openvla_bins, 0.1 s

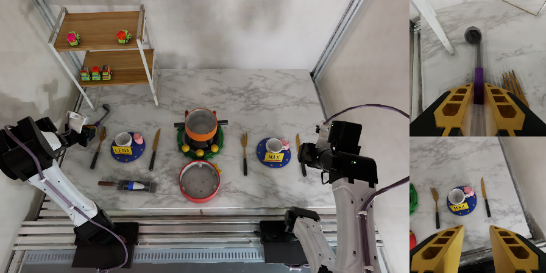R 338 56 725, 12 -4 99, 97 20 -10, 37. L -478 -37 976, 34 -39 86, 90 41 -16, 13. Camera 850, 1 -50 -86

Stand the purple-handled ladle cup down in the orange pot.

128 128 128 128 128 128 105 128 128 128 129 127 127 20
